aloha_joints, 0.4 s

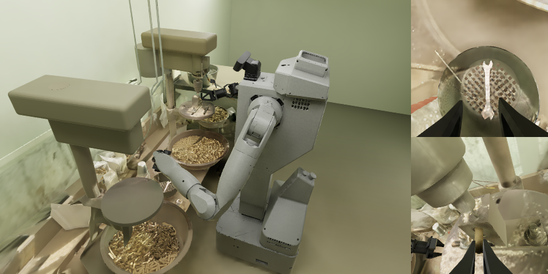R joints 20 -53 -12 147 -97 -24 -39, 449 -231 492, 88 33 -33, 16 -88 -45, 8. L joints 17 38 -31 -97 -20 31 68, 550 163 157, 18 -43 -89, -98 -15 -13, 38. Camera -145 1185 1240, 31 -76 -56, -93 -38 0
[0.289, 0.659, -0.539, -1.699, -0.353, 0.537, 1.180, 0.42, 0.357, -0.926, -0.212, 2.558, -1.686, -0.427, -0.679, 0.09]

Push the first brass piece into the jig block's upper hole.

[0.289, 0.659, -0.539, -1.699, -0.353, 0.537, 1.180, 0.42, 0.270, -0.962, -0.183, 2.554, -1.825, -0.455, -0.804, 0.00]
